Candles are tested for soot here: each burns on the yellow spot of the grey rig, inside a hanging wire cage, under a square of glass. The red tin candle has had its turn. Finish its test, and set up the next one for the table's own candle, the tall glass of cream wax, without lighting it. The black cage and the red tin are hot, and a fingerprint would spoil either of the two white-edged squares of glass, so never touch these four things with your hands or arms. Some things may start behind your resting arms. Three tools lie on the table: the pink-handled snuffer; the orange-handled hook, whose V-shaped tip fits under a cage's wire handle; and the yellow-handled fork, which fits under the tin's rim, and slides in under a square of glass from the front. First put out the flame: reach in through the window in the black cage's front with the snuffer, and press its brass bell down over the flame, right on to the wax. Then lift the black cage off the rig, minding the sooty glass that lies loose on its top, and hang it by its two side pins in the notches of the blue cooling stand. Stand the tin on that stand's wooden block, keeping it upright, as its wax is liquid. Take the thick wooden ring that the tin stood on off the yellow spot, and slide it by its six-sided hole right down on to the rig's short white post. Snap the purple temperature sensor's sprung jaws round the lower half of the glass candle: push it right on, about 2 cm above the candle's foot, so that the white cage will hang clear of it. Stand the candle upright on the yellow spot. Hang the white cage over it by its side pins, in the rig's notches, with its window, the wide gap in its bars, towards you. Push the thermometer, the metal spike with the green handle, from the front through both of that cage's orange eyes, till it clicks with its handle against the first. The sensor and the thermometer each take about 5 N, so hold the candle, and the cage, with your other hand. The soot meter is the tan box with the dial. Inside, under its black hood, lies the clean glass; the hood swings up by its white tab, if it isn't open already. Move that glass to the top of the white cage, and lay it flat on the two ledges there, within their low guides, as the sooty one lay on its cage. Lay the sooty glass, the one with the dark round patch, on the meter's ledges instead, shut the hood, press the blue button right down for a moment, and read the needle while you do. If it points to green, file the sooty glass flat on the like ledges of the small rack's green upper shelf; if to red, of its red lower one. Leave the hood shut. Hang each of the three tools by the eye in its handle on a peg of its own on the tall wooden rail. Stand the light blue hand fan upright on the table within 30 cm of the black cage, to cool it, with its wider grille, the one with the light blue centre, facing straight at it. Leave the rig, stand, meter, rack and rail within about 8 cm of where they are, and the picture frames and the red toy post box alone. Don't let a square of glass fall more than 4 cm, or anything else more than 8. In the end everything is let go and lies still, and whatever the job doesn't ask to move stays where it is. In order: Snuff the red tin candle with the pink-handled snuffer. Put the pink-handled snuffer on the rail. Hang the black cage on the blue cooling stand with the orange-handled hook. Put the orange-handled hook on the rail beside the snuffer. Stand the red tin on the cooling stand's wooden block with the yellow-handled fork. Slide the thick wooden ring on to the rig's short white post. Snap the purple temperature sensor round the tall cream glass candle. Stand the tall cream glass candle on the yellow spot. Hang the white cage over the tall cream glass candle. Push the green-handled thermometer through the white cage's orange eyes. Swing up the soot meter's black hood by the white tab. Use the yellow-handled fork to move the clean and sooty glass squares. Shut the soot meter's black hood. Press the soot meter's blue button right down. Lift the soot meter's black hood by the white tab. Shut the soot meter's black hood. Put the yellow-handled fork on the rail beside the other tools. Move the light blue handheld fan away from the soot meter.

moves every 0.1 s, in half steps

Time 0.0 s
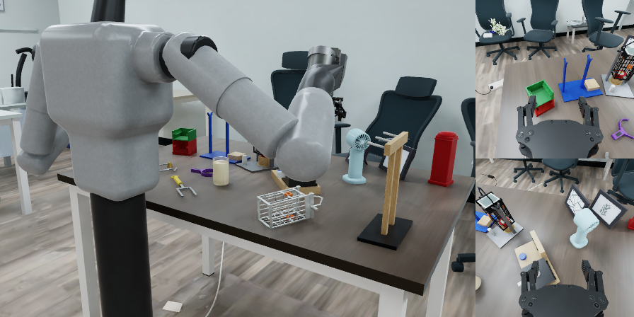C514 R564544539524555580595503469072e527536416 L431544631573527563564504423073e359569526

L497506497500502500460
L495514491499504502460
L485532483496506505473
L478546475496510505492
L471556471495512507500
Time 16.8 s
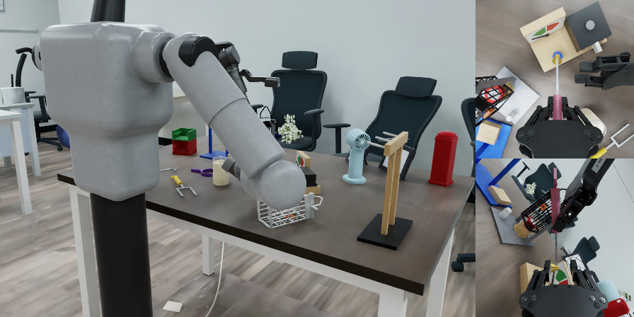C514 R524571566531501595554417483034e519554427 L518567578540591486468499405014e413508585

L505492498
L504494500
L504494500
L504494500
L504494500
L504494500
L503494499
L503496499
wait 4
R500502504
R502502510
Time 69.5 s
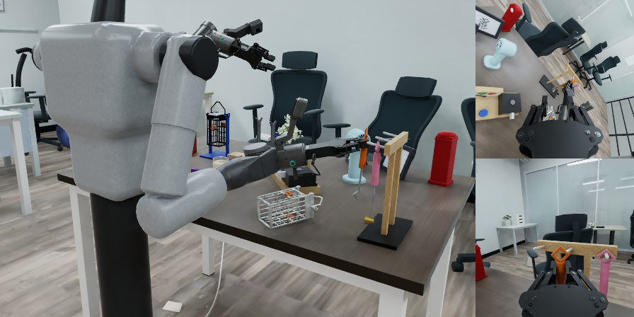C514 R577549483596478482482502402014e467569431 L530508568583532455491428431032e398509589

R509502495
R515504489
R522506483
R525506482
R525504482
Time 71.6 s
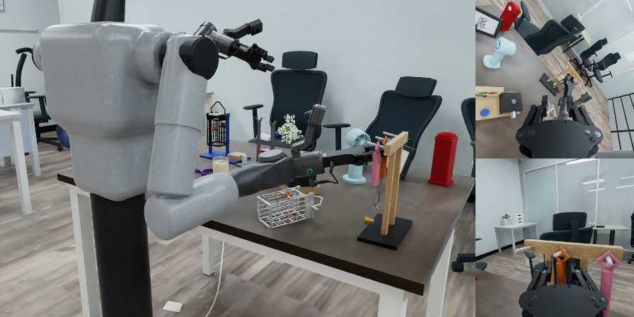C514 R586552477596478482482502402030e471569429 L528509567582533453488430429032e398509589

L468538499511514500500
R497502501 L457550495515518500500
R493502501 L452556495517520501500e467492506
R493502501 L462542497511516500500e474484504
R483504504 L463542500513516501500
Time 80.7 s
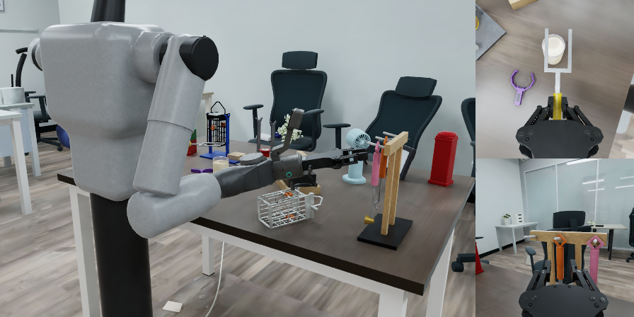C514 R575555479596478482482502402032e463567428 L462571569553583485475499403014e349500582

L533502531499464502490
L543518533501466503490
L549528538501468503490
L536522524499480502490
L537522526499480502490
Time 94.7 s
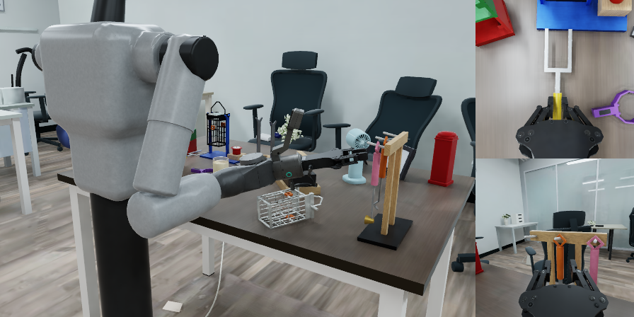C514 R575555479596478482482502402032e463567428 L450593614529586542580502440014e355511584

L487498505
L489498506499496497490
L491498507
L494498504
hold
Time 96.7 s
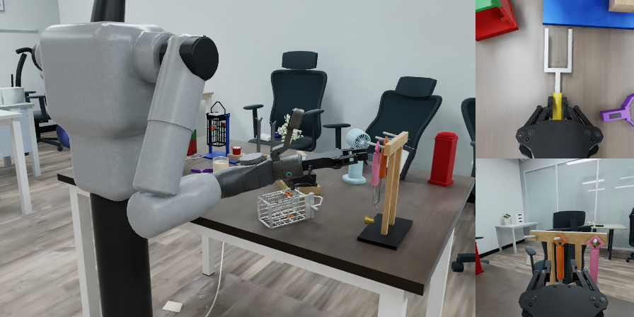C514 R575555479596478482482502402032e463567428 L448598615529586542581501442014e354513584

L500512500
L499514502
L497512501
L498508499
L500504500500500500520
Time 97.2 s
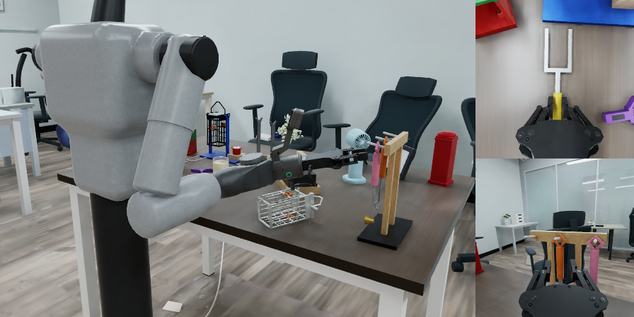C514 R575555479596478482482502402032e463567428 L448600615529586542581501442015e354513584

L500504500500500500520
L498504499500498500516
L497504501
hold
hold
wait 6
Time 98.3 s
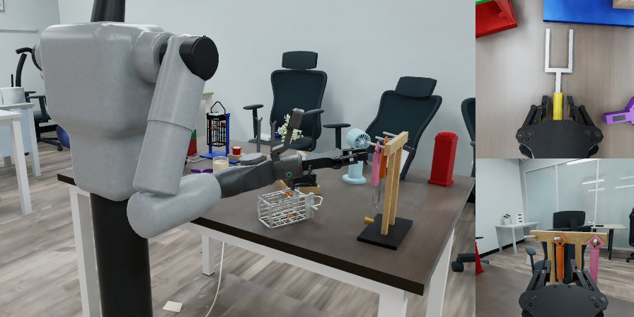C514 R575555479596478482482502402032e463567428 L448600615529586542582501442032e354513584

L499494497
L498490495
L497474492
L496462490
L511452489504504495528
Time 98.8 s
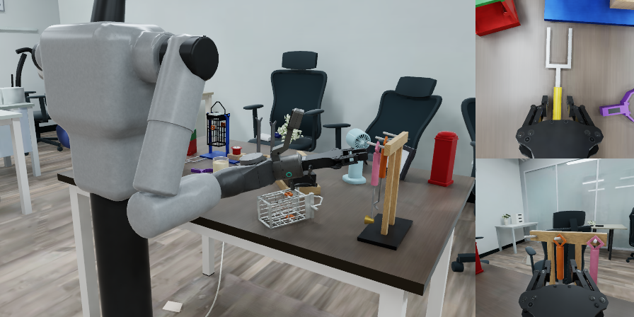C514 R575555479596478482482502402032e463567428 L447596613529586542582501442038e353512583

L523450488505508493528
L545456491508510490518
L563464494512512488500
L548478494508510492500
L550486495506510492500
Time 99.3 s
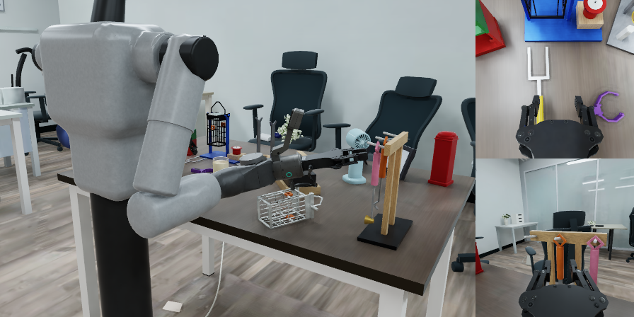C514 R575555479596478482482502402032e463567428 L458588611538581545577499436060e356512585

L566486502510512487500
L575488501512512488500
L574492501511512489500
L575494497510514487500
L572494498510514487500
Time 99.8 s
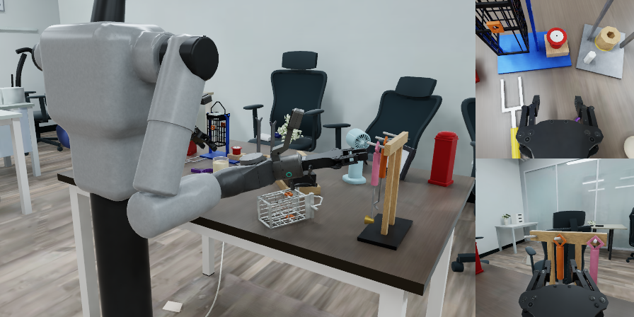C514 R575555479596478482482502402032e463567428 L477585612553571547568498427060e365514587

L542498498505508493500
L543498501507508494500
L560494501510510491500
L573494496509512489500
L544496499506508492500
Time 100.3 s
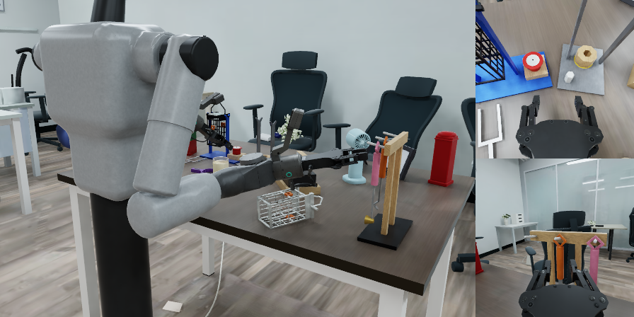C514 R575555479596478482482502402032e463567428 L491583611562562547562498421060e375517589

L543498501507508494500
L560498501508510490500
L572496498509512489500
L569506501507510494500
L563510500503508497500
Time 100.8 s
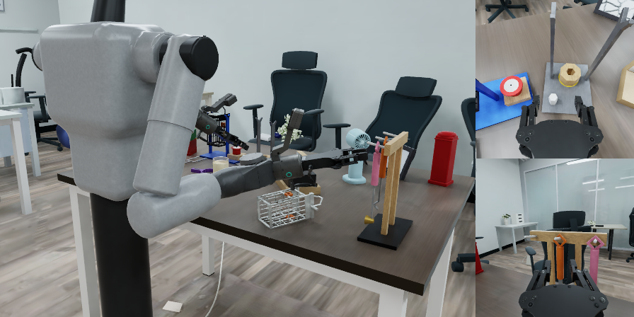C514 R575555479596478482482502402032e463567428 L507583612570555545555499416060e384520588

L552510500503506497500
L534508501
L527510498501502503500
L526510500
L524508499499504502500
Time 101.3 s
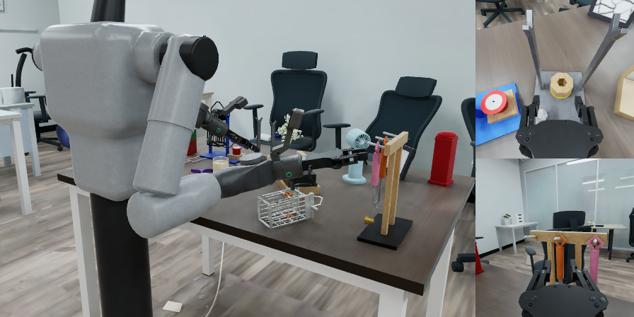C514 R575555479596478482482502402032e463567428 L516586612571554544552501415060e393522587

L518508499
L513506499
L512506498
L511508500499500502500
L511508500498500504500
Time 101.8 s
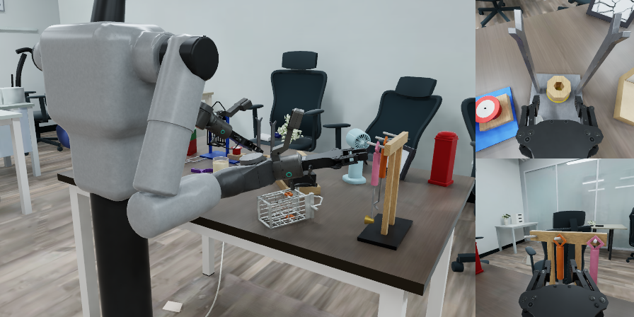C514 R575555479596478482482502402032e463567428 L519588612571555544552501415060e396522587

L512510498498500504500
L507504499
hold
hold
hold
L504504502
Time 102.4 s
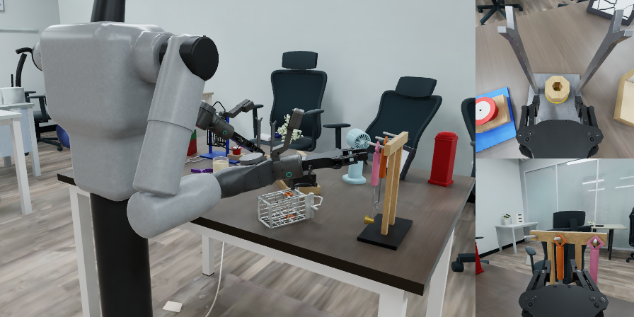C514 R575555479596478482482502402032e463567428 L520589612570556544552501415060e398523586

L507506503
L514516508
L518522510
L512516507
L510514506499502502500
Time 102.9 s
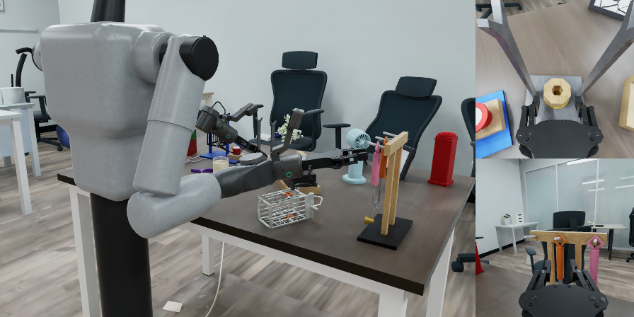C514 R575555479596478482482502402032e463567428 L523593613570557543552501415060e402525585

L512514507
L510514508
L508514506
L505508504
L506508502
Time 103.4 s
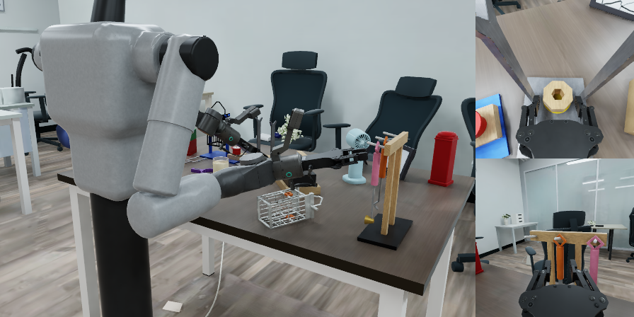C514 R575555479596478482482502402032e463567428 L525595615570557543552501414060e405526584

L509508504
L507510503
L505506504
L503504503
L502502501501500498460
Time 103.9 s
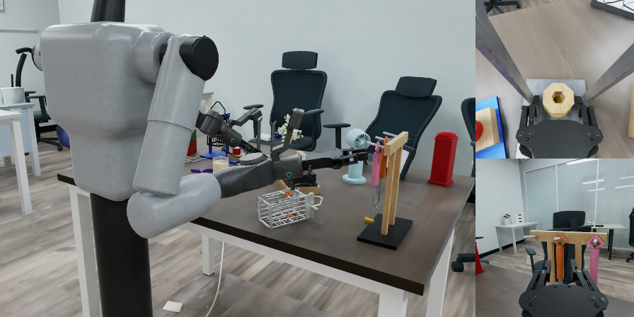C514 R575555479596478482482502402032e463567428 L527597616570557543552501414054e406526583

L501502498501500498460
L501502498500500500460
L500502500500500500460
L500502500500500500460
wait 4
L498496499
L498492499
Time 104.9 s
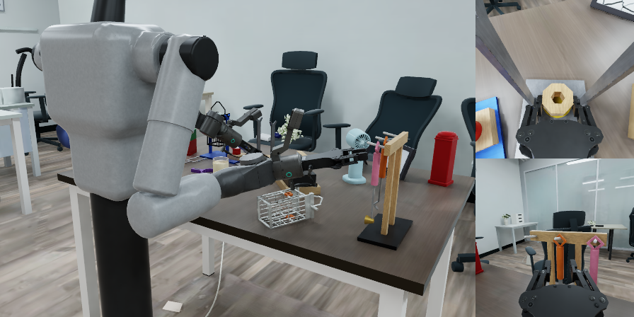C514 R575555479596478482482502402032e463567428 L527597615570557543552500414048e406526583

L500480500
L500466500
L496454500500504496490
L491450496500506494490
L475456498500506496490
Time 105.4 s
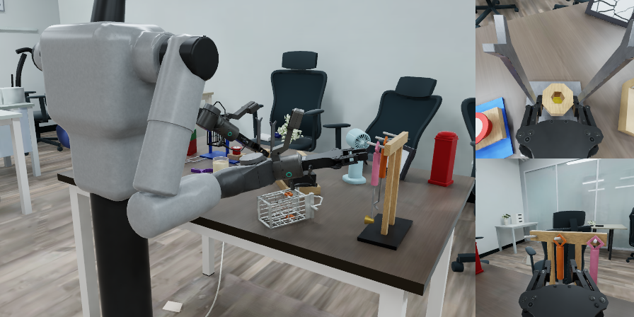C514 R575555479596478482482502402032e463567428 L524590614572556540549499413048e401523585

L467462495500506496490
L457476499
L458486497
L465492501
L472494504502498501490
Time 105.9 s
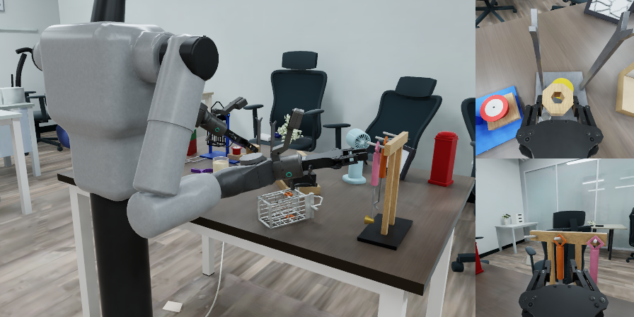C514 R575555479596478482482502402032e463567428 L515587614573555539548498412048e391521588

L476496505
L480496502502496501490
L483498504
L491498501
L488500502499498502490
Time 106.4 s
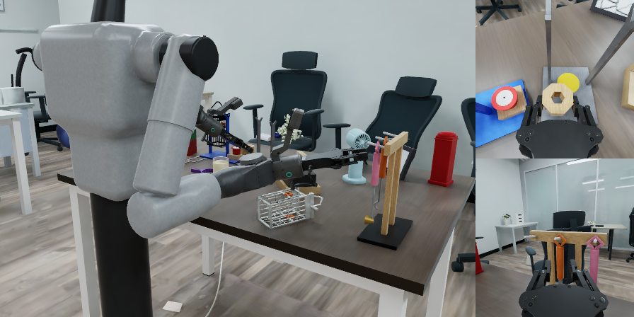C514 R575555479596478482482502402032e463567428 L510587615572556541550500414048e388520588

L488498502
L486498503501498503490
L490498504
L496498500
hold
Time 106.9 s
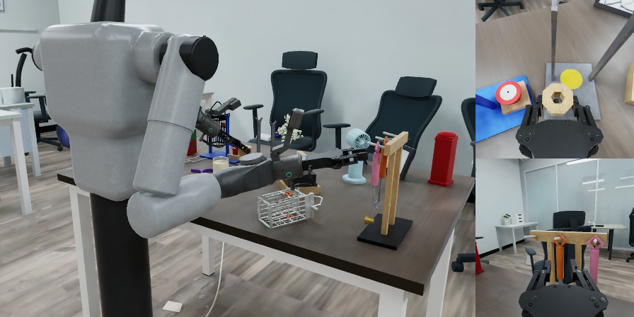C514 R575555479596478482482502402032e463567428 L508588615570557542551500414048e386520588

hold
hold
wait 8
L499502502500498500490
L499504502
L501506498
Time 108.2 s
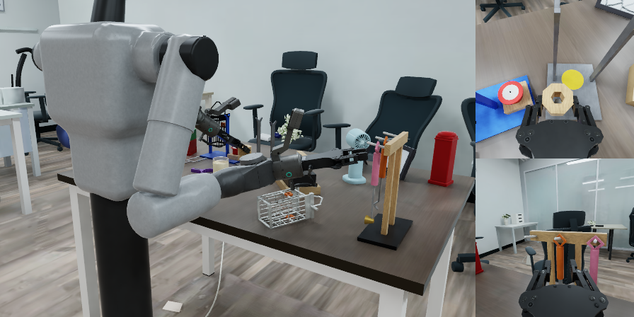C514 R575555479596478482482502402032e463567428 L508587616570557543552501415048e386520588

L501510498
L501510498
L501512498
L501508498
L501508498
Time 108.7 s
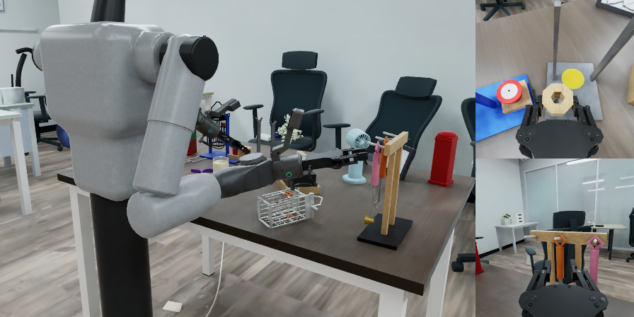C514 R575555479596478482482502402032e463567428 L508589615570557543552501415048e386521588

L501506498
L500506500
L500504500
L500504500
L500504500
L500504500
L500504500
L500504500
L498504499
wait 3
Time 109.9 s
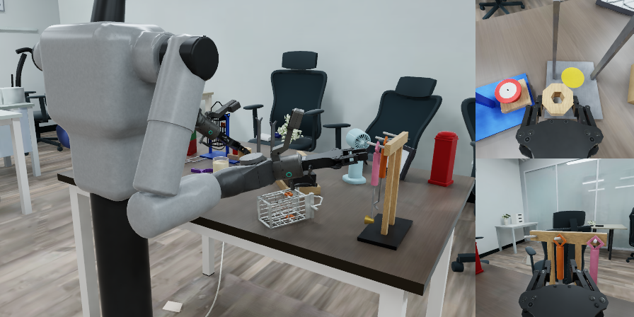C514 R575555479596478482482502402032e463567428 L508590615570557543552501415048e387521588

hold
L500502500
L500504500501500498490
L502512501
L500520500
L500520500
L500518500
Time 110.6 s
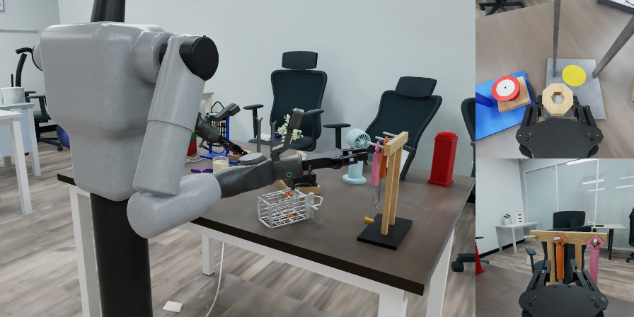C514 R575555479596478482482502402032e463567428 L508593616570556543552501415048e387523588

L500516500
L501510498
L501510498
L502512501
L502510501
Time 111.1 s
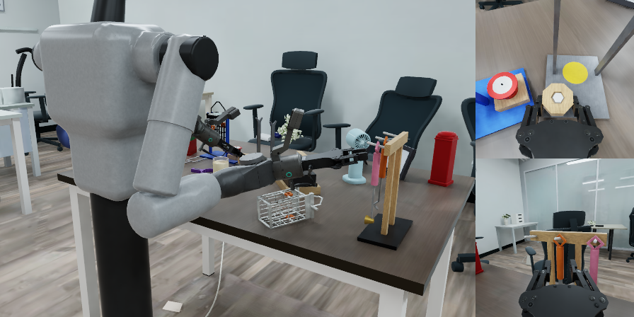C514 R575555479596478482482502402032e463567428 L508596616570556543552501415048e388524587

L501506498
hold
L501502498501500498514
L502500501501500498513
L500500500500500500511
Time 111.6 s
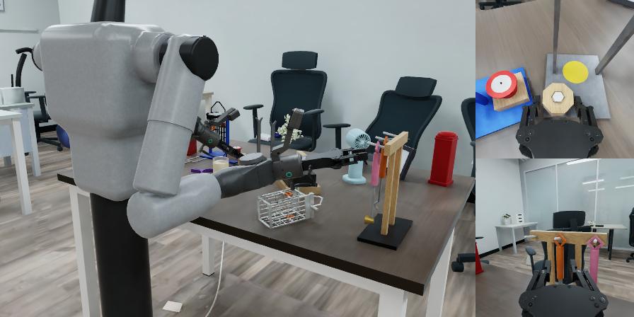C514 R575555479596478482482502402032e463567428 L508597616571556544552501415059e388524587

hold
hold
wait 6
L499496497
L495492496
L485484494
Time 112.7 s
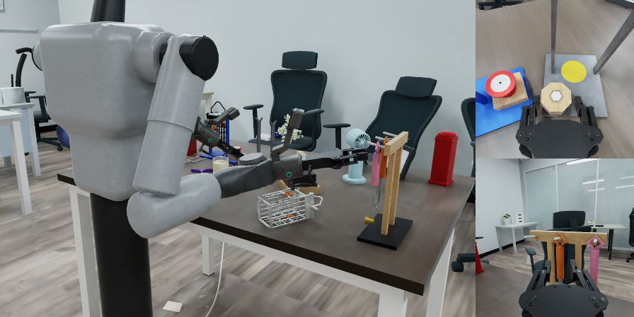C514 R575555479596478482482502402032e463567428 L507596614571556543552500414060e387524587

L478476491
L469470485502506501473
L462468482501510503473
L456476481500516504483
L454482481500522506500
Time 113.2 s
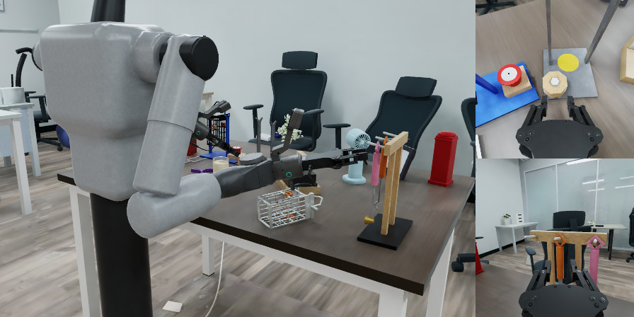C514 R575555479596478482482502402032e463567428 L498589609573558536543502410034e376518588

L448492485499528508500
L447496486501532509500
L444502489501532509500
L446502488500532511500
L446502490500532511500
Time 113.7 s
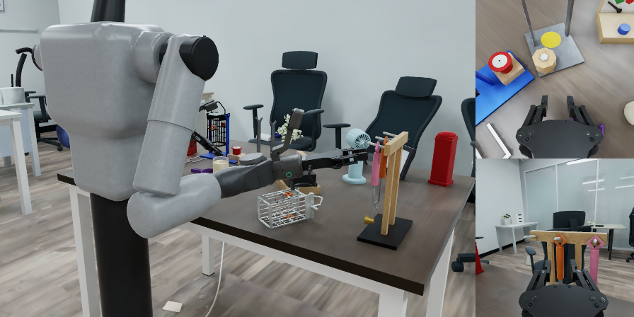C514 R575555479596478482482502402032e463567428 L485589604576564512513503401034e364510587

L448500489501532509500
L447504493501530509500
L447502493500532511500
L447502493500532511500
L450500496501528509500
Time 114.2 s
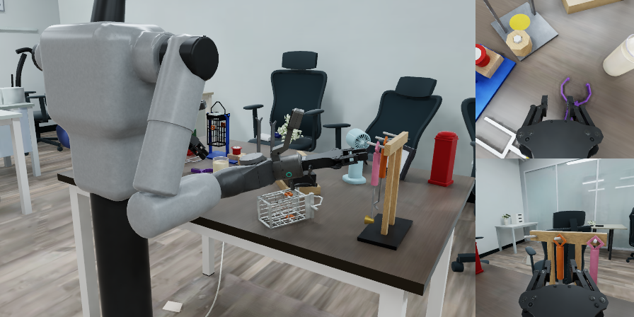C514 R575555479596478482482502402032e463567428 L472590599569571488481502402034e358505586

L470500500502516505500
L476500501503514503500
L472502495500518504500
L472502499500516504500
L482500501501510503500
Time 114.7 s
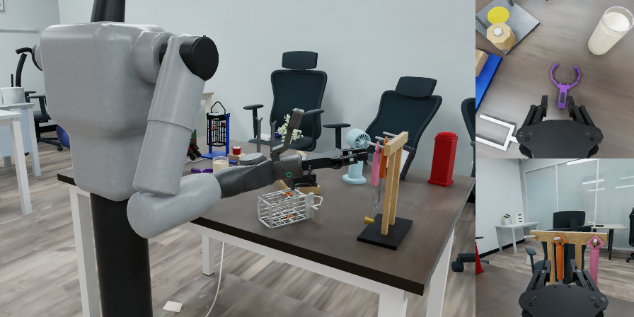C514 R575555479596478482482502402032e463567428 L465590597564574479466502406034e356503586

L484500502499508502500
L485502500499510502500
L484502502501508503500
L486502498501508503500
L491500501
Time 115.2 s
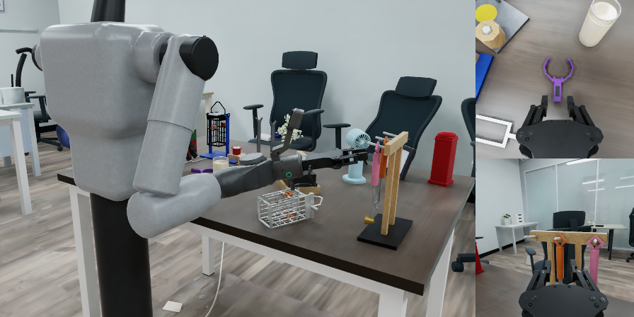C514 R575555479596478482482502402032e463567428 L462590596560575473459501409034e356502586

L492500503499504502500
L491500501501506503500
L495502502
hold
hold
